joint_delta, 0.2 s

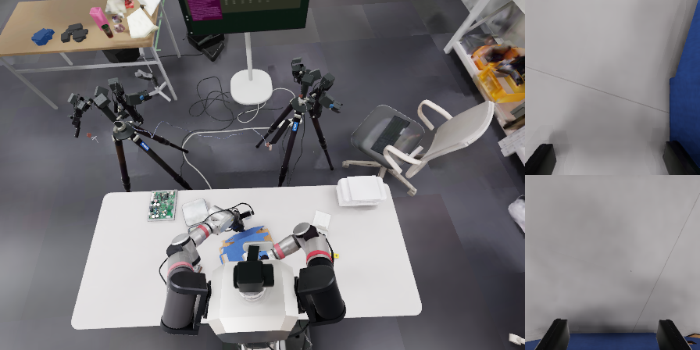R joints -66 -19 99 -105 136 -76 5, 91 1 75, -7 -2 -100, -31 95 0, 69. L joints -54 27 -56 -57 -120 -47 -50, 373 95 17, 10 -29 -95, -95 -32 0, 87. Camera 8 -41 1442, 42 -1 -91, -4 -100 -1

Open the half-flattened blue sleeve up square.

R498504496503497497504501 L498498500504505499514501
